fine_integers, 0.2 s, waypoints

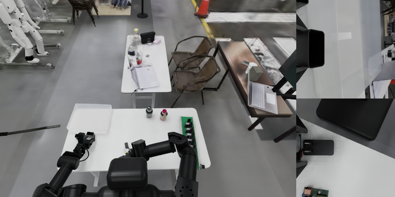R 317 -2 37, -5 10 -99, 92 39 0, 47. L 529 374 41, 85 -15 -51, -17 -98 0, 55. Camera -62 -56 1307, 62 -4 -78, -3 -100 3
31672,-189,3654,-16776,-25427,-900,4678,52917,37438,4145,26477,-2292,15034,5542

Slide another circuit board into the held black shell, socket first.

32638,-1132,7181,-16635,-24216,-2681,208,50906,33090,6123,25672,-4240,14470,1440
